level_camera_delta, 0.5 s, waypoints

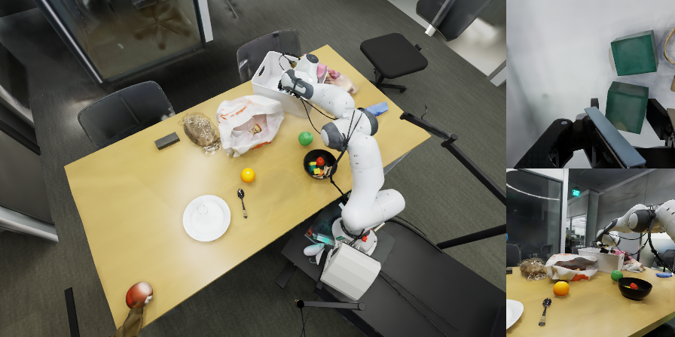R 180 1157 1074, -30 94 16, 74 34 -58, 51. Camera 1194, 0 89 45, 100 0 0

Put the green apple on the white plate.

R546355470500501500501
